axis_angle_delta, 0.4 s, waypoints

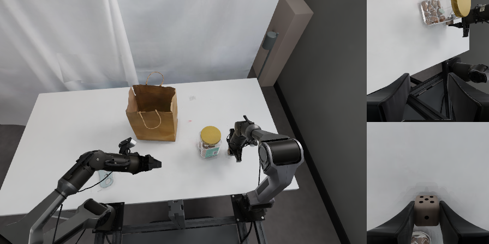R 253 -280 33, -1 2 -100, -100 0 1, 29. L 136 79 228, 12 -70 -71, -11 -72 69, 50. Camera -110 -29 923, 52 -2 -85, -6 -100 -2

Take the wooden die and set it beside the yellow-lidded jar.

right position: -0.4 -0.1 -0.4; rotation: -0.09 0.87 -0.49 0.5; gripper: 0.0
left position: 0.1 0.0 0.0; rotation: -0.72 -0.33 0.61 0.2; gripper: 5.0
